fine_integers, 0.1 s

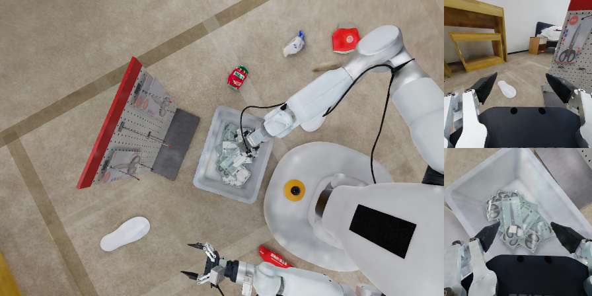R 400 -88 179, 27 39 -88, 84 -54 2, 95. L 451 365 394, 98 18 -11, 18 -98 0, 95. Camera 465 -18 1184, 1 -4 -100, -93 -37 0
40035,-8839,17890,-25001,-13779,-6385,9540,45105,36466,39377,-22494,-2110,-20070,9540

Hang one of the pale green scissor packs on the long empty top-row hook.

39622,-7052,15333,-24884,-14548,-5678,9540,45105,36466,39378,-22494,-2110,-20070,9540
